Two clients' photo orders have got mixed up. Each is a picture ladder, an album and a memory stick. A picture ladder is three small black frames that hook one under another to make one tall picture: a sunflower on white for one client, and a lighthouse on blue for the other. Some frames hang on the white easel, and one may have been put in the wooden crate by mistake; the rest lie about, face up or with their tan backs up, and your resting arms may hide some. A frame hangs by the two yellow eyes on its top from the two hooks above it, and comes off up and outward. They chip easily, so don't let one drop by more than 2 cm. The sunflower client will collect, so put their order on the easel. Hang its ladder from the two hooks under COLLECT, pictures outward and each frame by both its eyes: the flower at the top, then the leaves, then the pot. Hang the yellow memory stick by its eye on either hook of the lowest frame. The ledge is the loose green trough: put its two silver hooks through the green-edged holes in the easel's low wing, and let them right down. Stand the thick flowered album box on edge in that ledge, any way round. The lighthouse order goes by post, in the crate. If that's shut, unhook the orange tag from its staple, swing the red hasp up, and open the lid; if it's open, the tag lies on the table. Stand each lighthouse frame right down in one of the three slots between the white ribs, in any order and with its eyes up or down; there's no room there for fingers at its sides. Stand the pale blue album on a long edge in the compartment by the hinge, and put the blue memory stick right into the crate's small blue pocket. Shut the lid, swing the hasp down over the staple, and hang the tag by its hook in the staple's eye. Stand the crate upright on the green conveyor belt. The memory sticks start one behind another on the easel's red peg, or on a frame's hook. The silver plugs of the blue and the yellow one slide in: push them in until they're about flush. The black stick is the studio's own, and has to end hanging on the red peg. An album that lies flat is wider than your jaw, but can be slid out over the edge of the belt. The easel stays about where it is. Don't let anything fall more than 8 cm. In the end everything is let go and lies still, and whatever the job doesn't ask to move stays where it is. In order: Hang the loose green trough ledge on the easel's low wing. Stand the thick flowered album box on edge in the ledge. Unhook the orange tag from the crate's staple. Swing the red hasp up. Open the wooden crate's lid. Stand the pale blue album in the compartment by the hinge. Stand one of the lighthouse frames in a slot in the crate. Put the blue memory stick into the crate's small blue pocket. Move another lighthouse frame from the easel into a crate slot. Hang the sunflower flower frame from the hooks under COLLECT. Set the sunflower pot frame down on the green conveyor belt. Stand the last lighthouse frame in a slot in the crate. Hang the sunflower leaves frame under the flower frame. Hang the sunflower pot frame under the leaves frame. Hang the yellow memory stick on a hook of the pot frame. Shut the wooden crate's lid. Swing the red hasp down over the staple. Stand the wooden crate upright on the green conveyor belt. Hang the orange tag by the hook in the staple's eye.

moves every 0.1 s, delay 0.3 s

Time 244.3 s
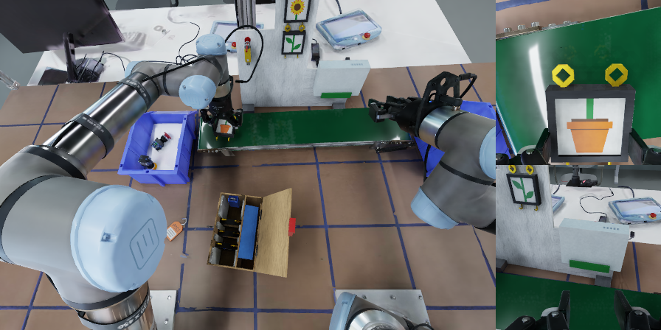C566 R584625353485558580598500519045 L473677366497599483599500483072

hold
hold
hold
L500502500
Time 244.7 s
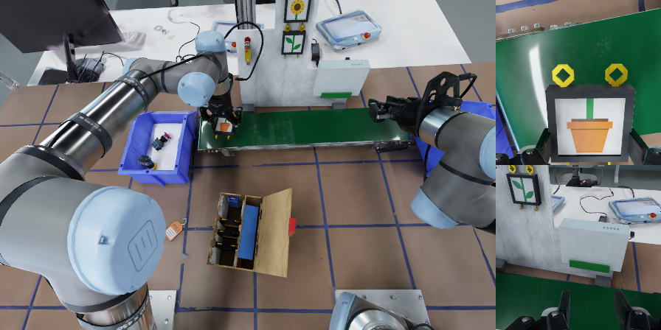C566 R584625353485558580598500519045 L473675366497599484599500483072

L500502500
L500502500
L500502500
L500502499
L500502499
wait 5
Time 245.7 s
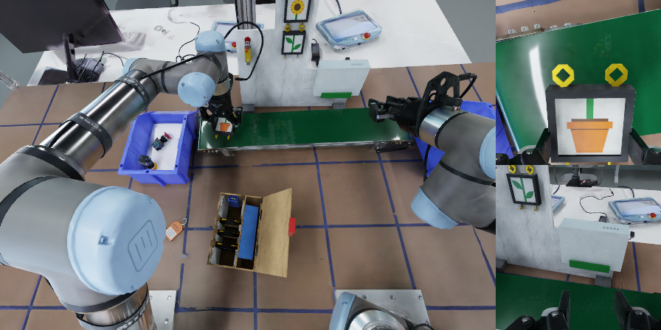C566 R584625353485558580598500519045 L473675367497599484599500483072

hold
L508498505505499500490
L515496509509499499490
L534491522522498498490
L551484532533498497490
L569479544546497496490
L582474552554496495490
L591470557560496494490
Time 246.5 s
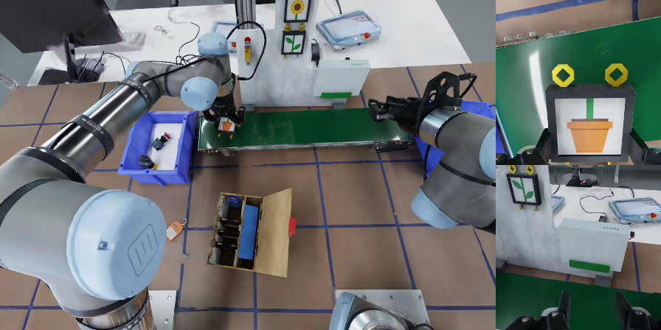C566 R584625353485558580598500519045 L477676369497600491599501484072

L596467558564495493490
L599465559565495493490
L599467557565495493490
L592468552561495493490
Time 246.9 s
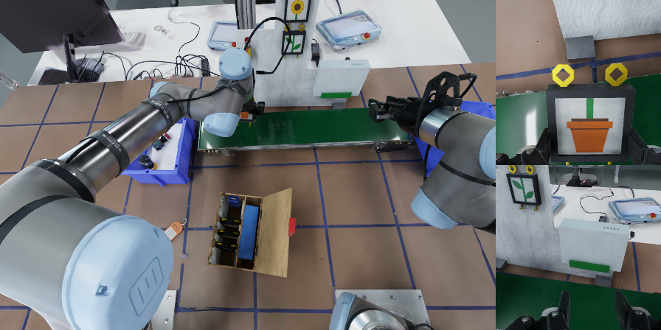C566 R584625353485558580598500519045 L495671381501595532599504488072

L585470547557496494490
L567477544545497495490
L551485543534497496490
L532492540522498497490
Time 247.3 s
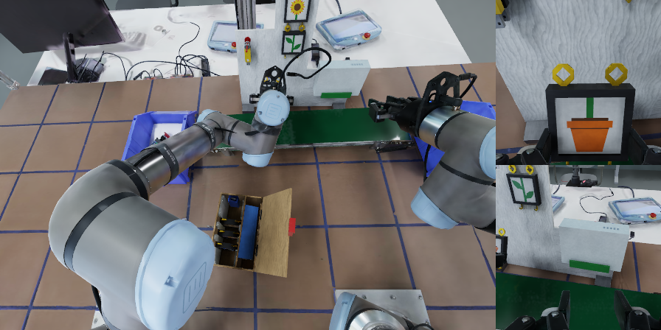C566 R584625353485558580598500519045 L519664396503565576600503493072

L519497539513499498490
L510499529507499499490
L505500519503500499490
L501500512
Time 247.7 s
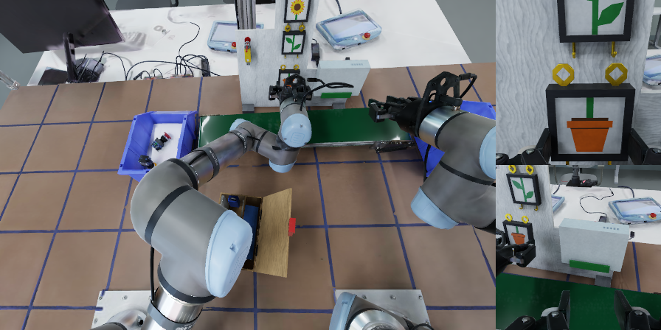C566 R584625353485558580598500519045 L532659406503538592600501496072

L500500506
L500500503
hold
hold
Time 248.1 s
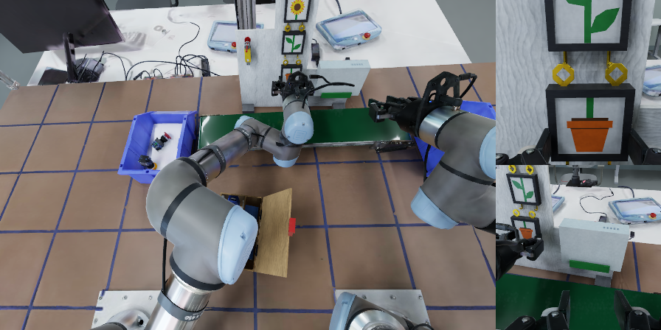C566 R584625353485558580598500519045 L534660412504534594600500496072

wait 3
L500498500497500500490
L499497500494501500490
L499495500492501500490
L499492501490501500490
L499494503491501500490
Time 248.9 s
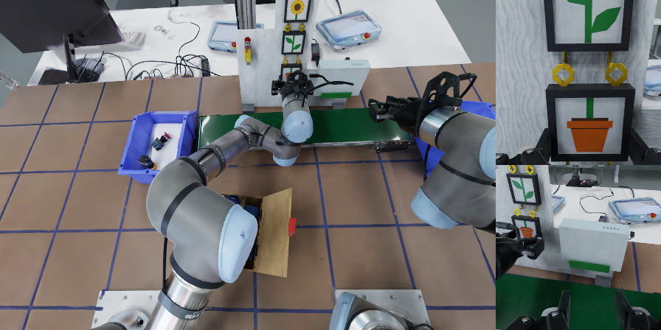C566 R584625353485558580598500519045 L534660412504535594600500496072

L500495505491501500490
L500497506494501500490
L500497507496500500490
L500499508499500500490
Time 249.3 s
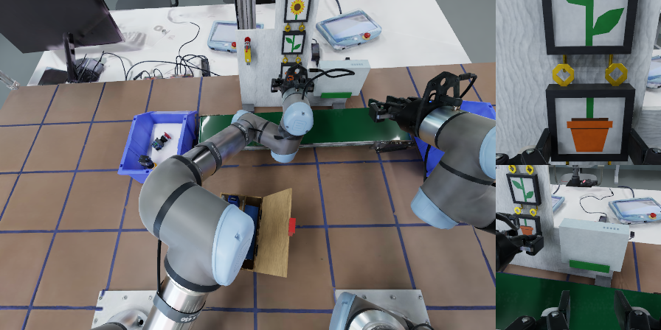C566 R584625353485558580598500519045 L534659413504542591600500495072

L500500508502500500490
L500502508504500500490
L500505507505500500490
L500504507506500500490
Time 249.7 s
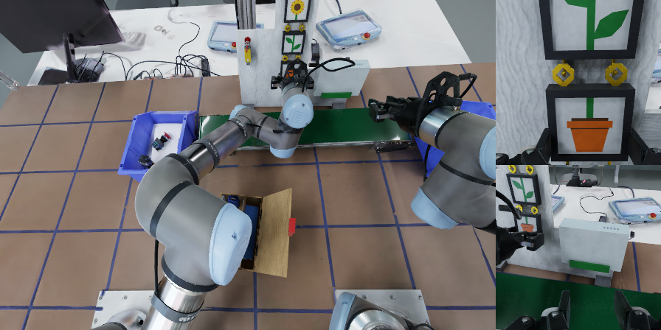C566 R584625353485558580598500519045 L534659414505545589600500495072

L500503506507500500490
L500503506507500500490
L500502506508500499490
L500502505508500499490
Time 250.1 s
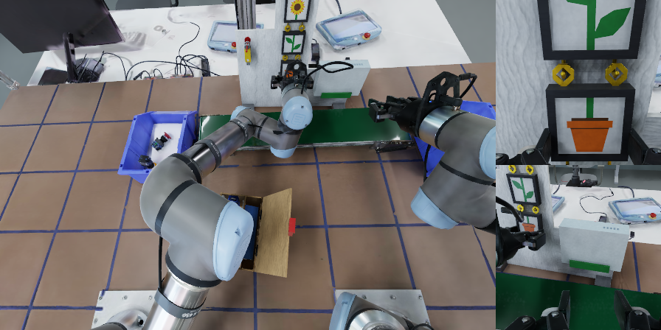C566 R584625353485558580598500519045 L534660416505542591600500495072

L500502505507500499490
L500502504506500500490
L500503504506500500490
L500502503504500500490
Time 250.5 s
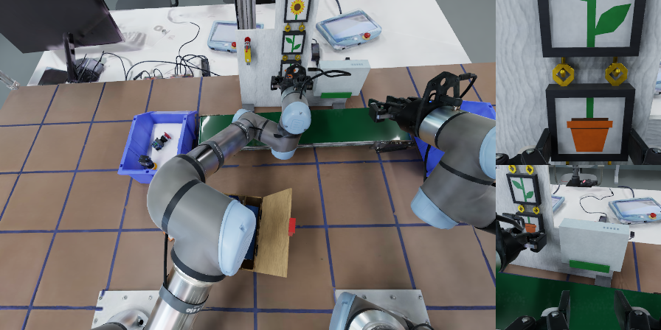C566 R584625353485558580598500519045 L534660418505537593600500495072

L500501502503500500490
hold
hold
hold
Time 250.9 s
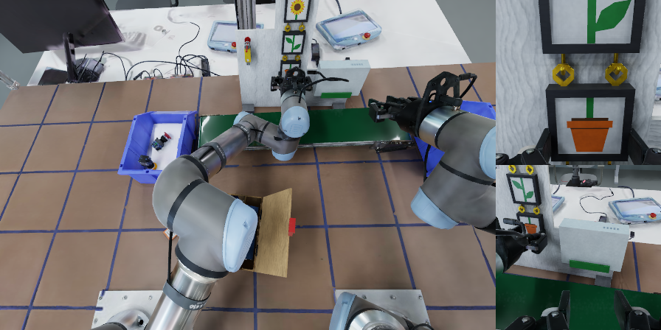C566 R584625353485558580598500519045 L534661419505532595600500494072

hold
hold
hold
L500500499500500500516
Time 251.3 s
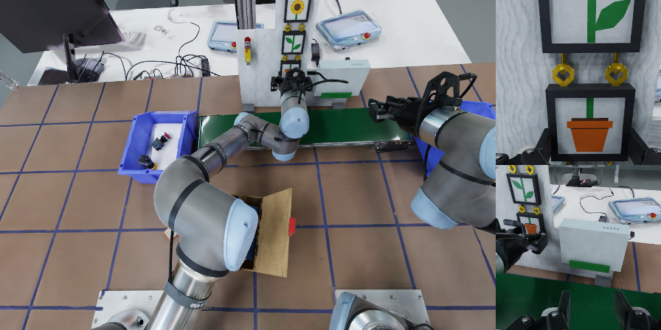C566 R584625353485558580598500519045 L535661419505531595600500494072

L500500499500500500516
L500500499500500500516
L500500499500500500516
L500499491500500500507
L500497483
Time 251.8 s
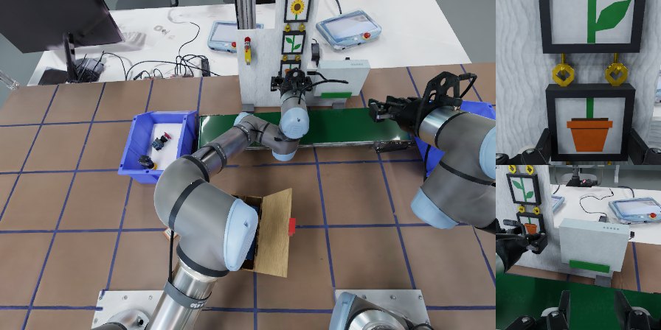C566 R584625353485558580598500519045 L534661419505531595600500494076

L496494467499500500500
L493490454499501500500
R492501504500501500500 L479490450496502502500
R485501508 L466489449493504503500
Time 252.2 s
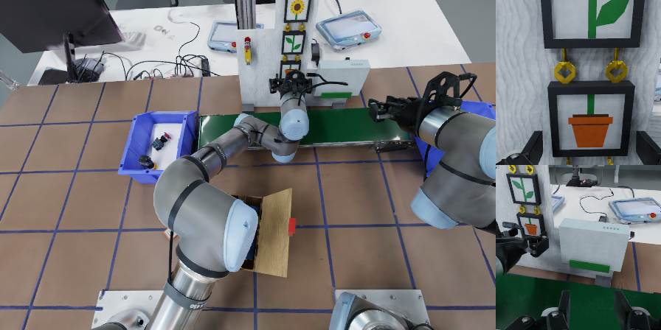C566 R584625353485558580598500519045 L534662417505531595600500495088

R465503518502503500500 L447488448488506505500
R449505528503504500500 L430487447485508506500
R430507538504506500500 L417487444482510508500
R416509545504507500500 L409487441480511508500
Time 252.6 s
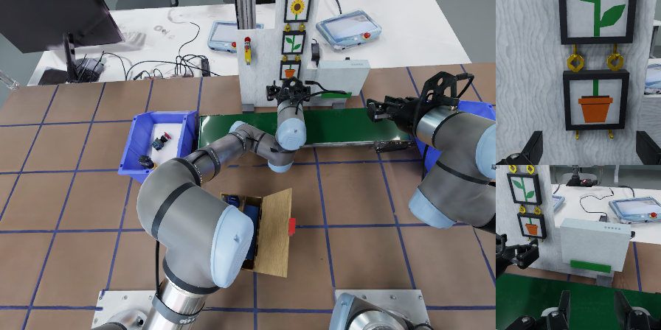C566 R582625353485558580598500518045 L530660406506534594600501493088

R406509550504507500500 L405488438479511509494
R401510552504507500500 L403488437478511509494
R398510553505507501500 L402488436478511509493
R396511554505508501500 L402488436478512509490
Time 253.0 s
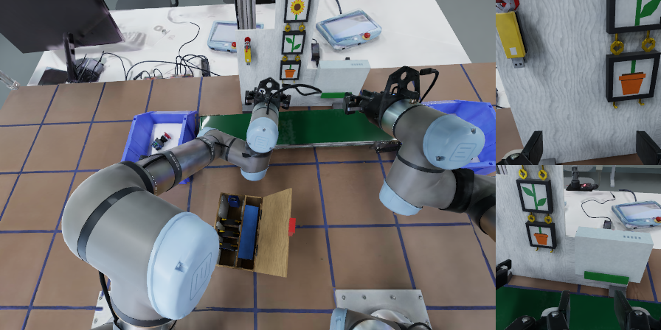C566 R568627362489556582599499514045 L511657394510547587599506485088

R396511554505508501500 L402488436478512509500
R395512554505508501500 L402488436478512509500
R395512554505508500500 L402487436478512509500
R395512553505508500500 L402487436478512508500
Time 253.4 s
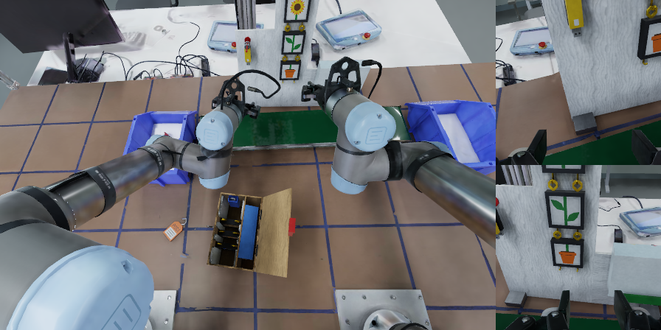C566 R545629375494553584600499508045 L487654380513563576596510474081

R400512551504507500500 L402487436478512508500
R406511548504507500500 L402487436478511508500
R423509539503505500500 L402487436478511508500
R438508531503504500500 L402487436478511509500
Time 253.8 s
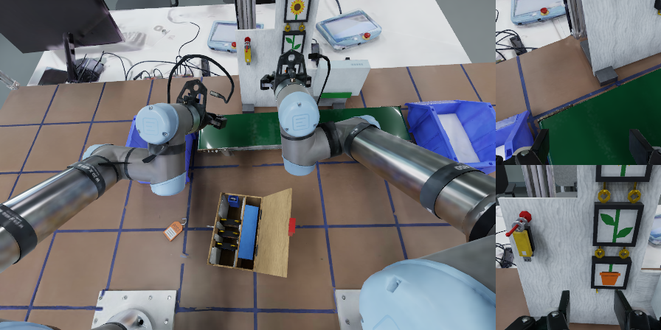C566 R520632389500550587600499501045 L463651365514577562592513463078

R459506520502503500500 L402487436478512509494
R475504512 L402486436478512509494
R486502506 L403486436478512508492
R493501503 L403484437478512508490
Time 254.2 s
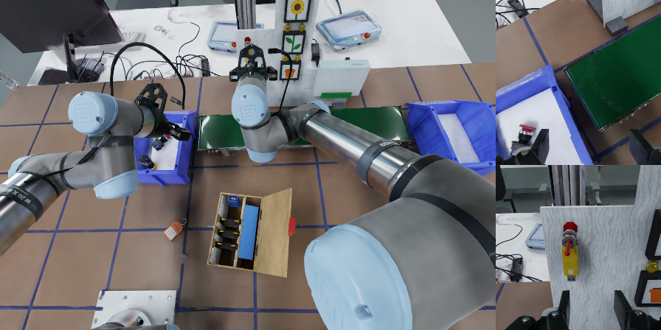C566 R501634399504547588600499497045 L439648351513588545587512452078

R497501501 L402484437478512508500
L402484437478512509500
L406484439479511508500
L411485442480511508500
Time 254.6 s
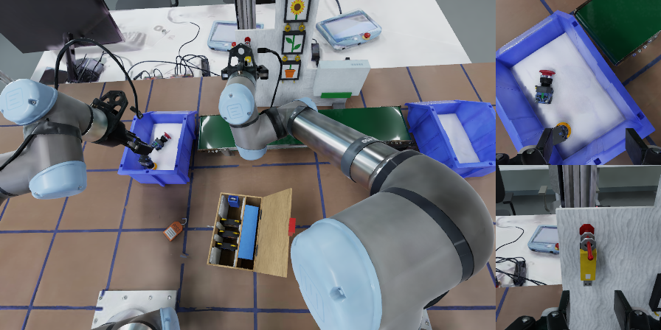C566 R496635401505547588600499495045 L415645336509596527581509442071

L427487453484509506500
L442489462487507505500
L462492475492504503500
L477495485495503502500
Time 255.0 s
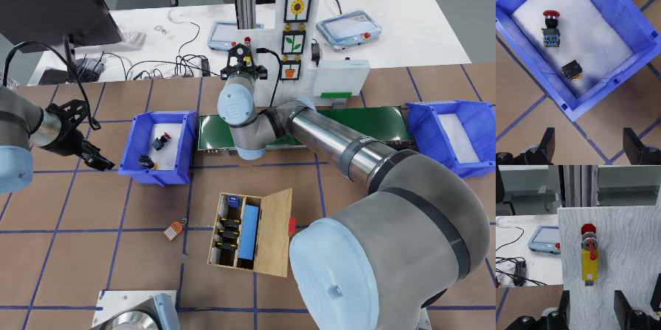C566 R496635401505547588600499495045 L392642322504599509575504434068

L487497492
R501498501 L494498496
R500498501 L497498498
L498498499
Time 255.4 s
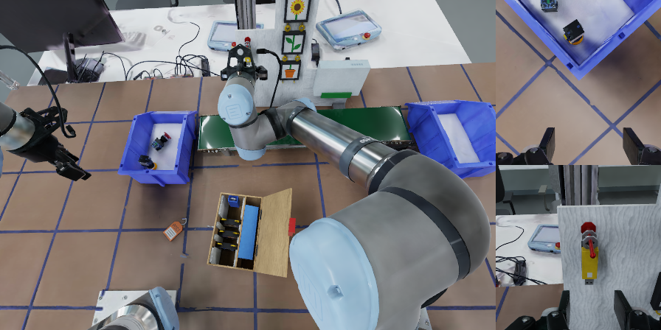C566 R496636401505547588600499495045 L381640315501600501571500430068

hold
hold
hold
hold
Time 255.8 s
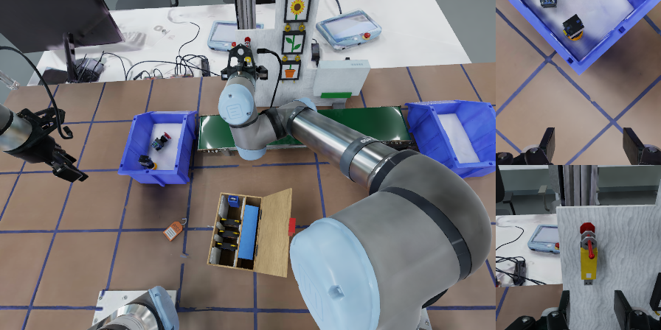C566 R496635401505547588600499495045 L380640314500600500571500429068

hold
hold
hold
R500503506
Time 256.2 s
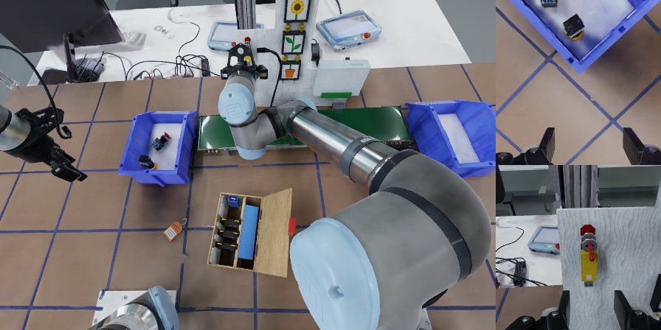C566 R496635402505546588600499495045 L379639314500600500571500429068

R500504512
R501507523
R502510533500499500500
R502509535
R502509535
R502507528
R502505522
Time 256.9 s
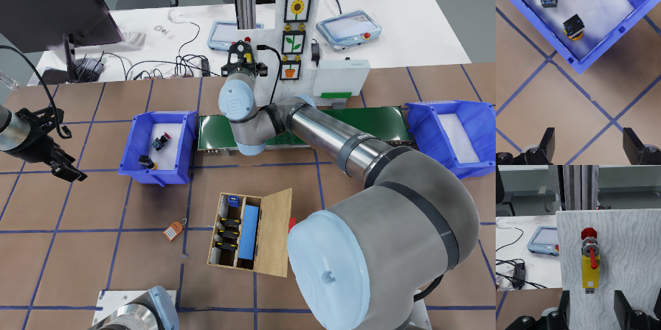C566 R496636406505546588600499495045 L379639314500600500571500430068

R501503514
R501502509
R501502505499500500462
R501502503499500500462
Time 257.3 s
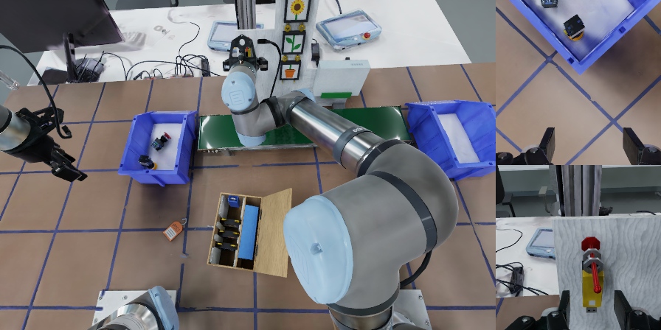C566 R496637413504546588600499496045 L379639315500600500571500430068

R501502502499500500462
hold
R500501500500500501474
R500500500500500501488
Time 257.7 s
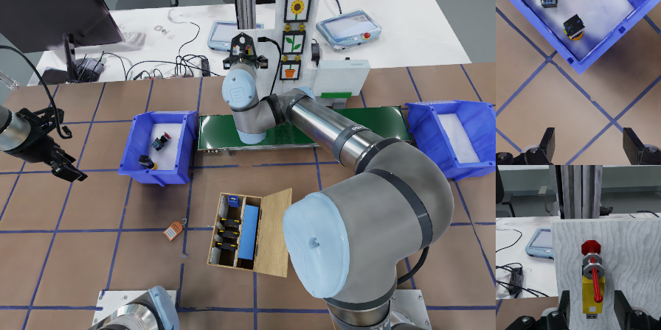C566 R497638415504547588600499496039 L379639315500600500571500430068

R500499500500500500488
R500497500500500500488
R500497496
R500496493
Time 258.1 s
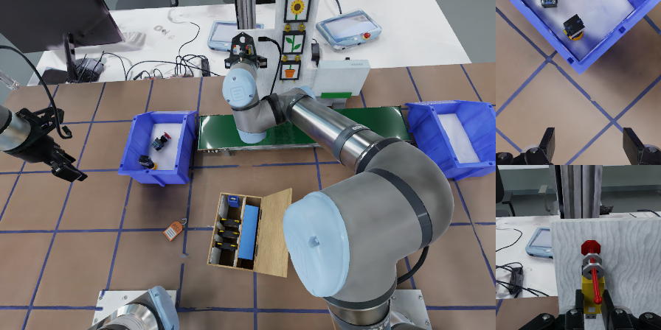C566 R497638415504547588600499496019 L379639315500600500571500430068

R500496488
R500495483
R499495480
R499495479
R499495478
R499495478
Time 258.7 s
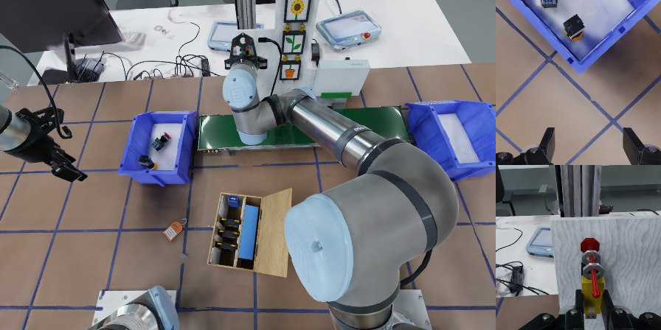C566 R497638413504547588600499496019 L379639315500600500571500429068

R499495479
R499495480
R499496485
R499496489
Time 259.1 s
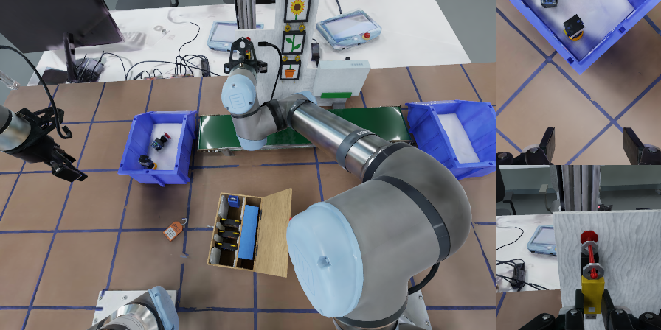C566 R496637408504547588600499496019 L379639315500600500571500429068

R499496493
R499497496
R499498497
R499498498
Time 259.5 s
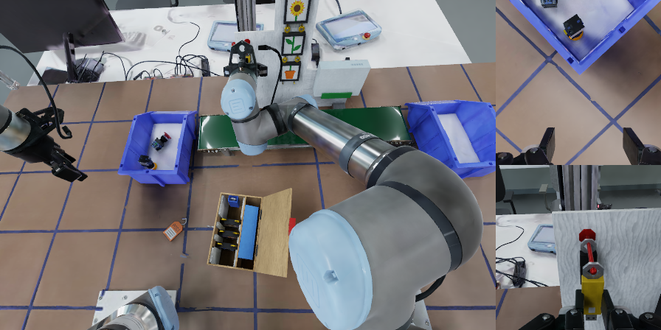C566 R496636405504547588600499496019 L379639315500600500571500429068

R499498498
R499498499
R499498499
hold
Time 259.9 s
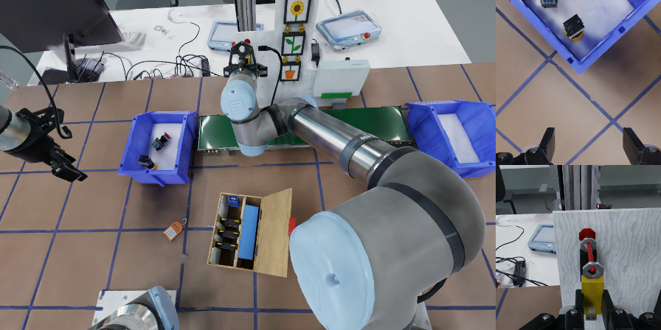C566 R496636404504547588600499496019 L380639314500600500571500429068

hold
hold
hold
hold
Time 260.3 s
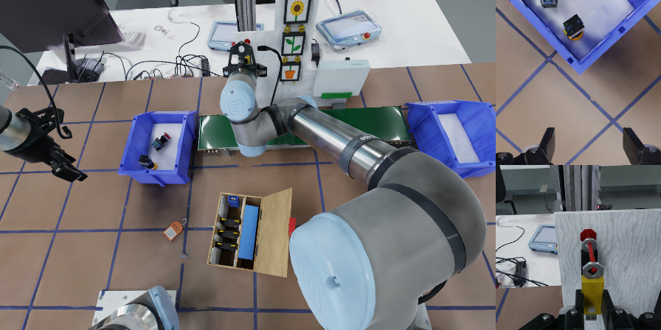C566 R496636404504547588600499496019 L380639314500600500571500429068

R501500499
R501500496
R501500494
R501500491
R500500490
R500500490
R500500492
R500500494
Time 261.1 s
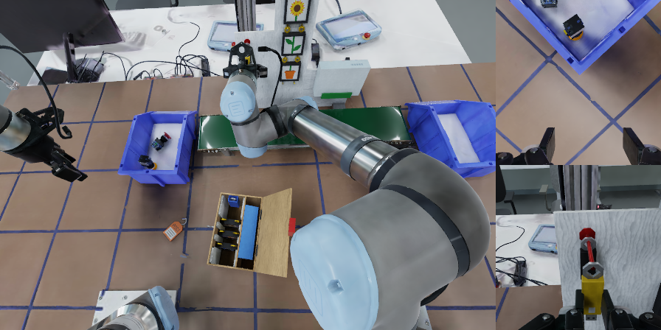C566 R496636403504547588600499496019 L379639314500600500571500429068

R500500497
hold
hold
hold
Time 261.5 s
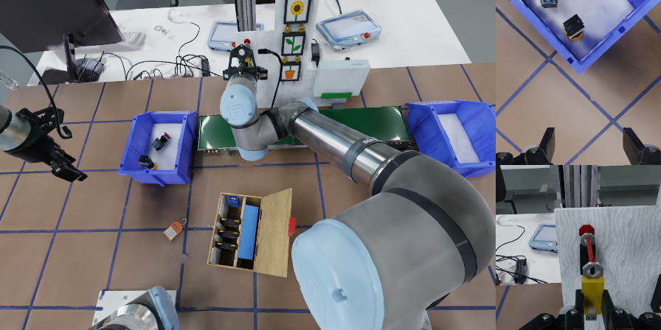C566 R496635401504547588600499496019 L379639314500600500571500429068

R506502494496499500490
R512504489492498500490
R529509476482496499490
R544514465473495499490
R560521452468493499490
R571527442465491499490
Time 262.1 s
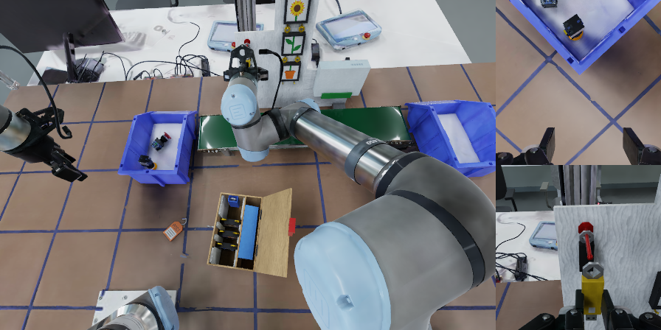C566 R497636399503549587600499497019 L380639314500600500571500429068

R576537437475490500490
R578544435486490501490
R576553437505490503490
R573560441520490504490
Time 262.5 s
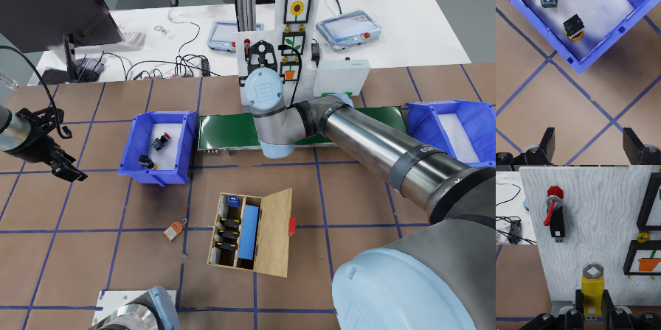C566 R510640389499569573600498503019 L380639314500600500571500429068

R568561445530491505490
R564561448536491505490
R554558455533493504490
R545557461529494503490
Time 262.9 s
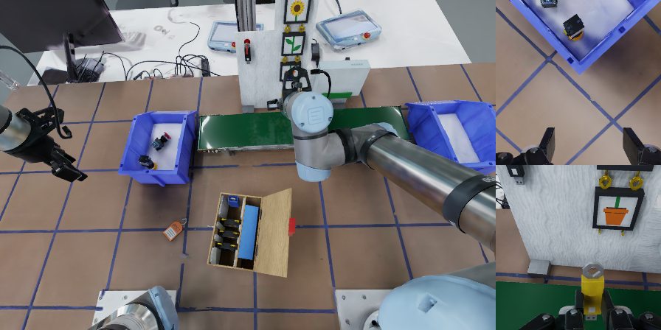C566 R528652375492570571599500511019 L379639314500600500571500429068

R533555470522496502490
R522552478514497501490
R512542486508498501490
R506533492504499500490
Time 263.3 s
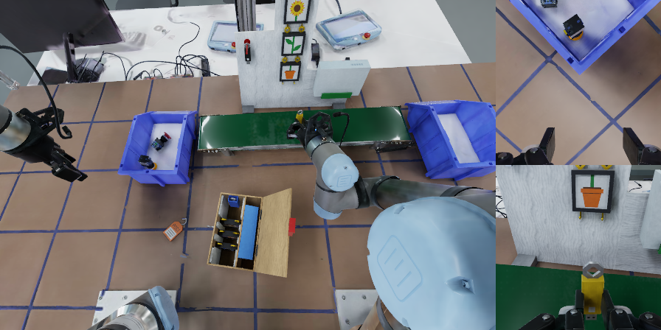C566 R539664367486552584599500516019 L379639314500600500571500429068

R503525496
R502519498
R501516499
R501513500
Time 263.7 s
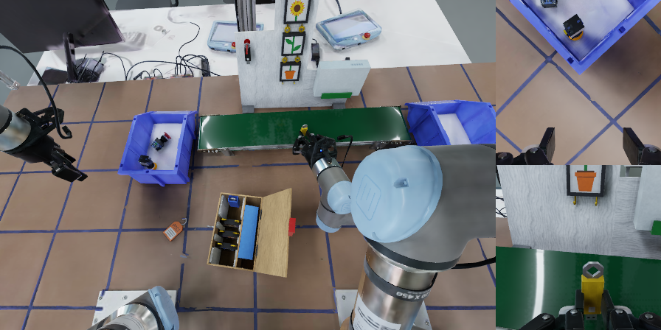C566 R544676361483541590598499519019 L379639315500600500571500429068

R501511501
R501510501
R501508501
R501506501
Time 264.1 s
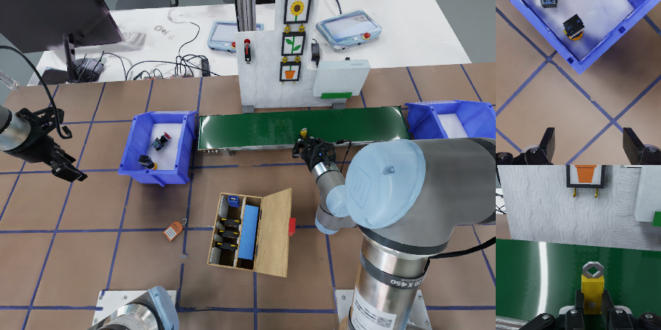C566 R544680361483541590598499519019 L379639315500600500571500429068

R501504501
R501503501
R501503500
R500503500
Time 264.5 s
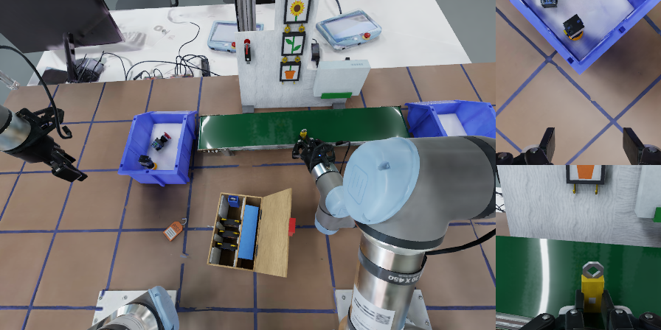C566 R544681361483540590598499519019 L379639315500600500571500429068

R500503500
R500503500
R500503500
R500503499
R500503499
R500503499
R500503499
R500503499
R500503499
R500496499
R500489500
R498486506498501500490
R495482512497502500490
R488484527496504500490
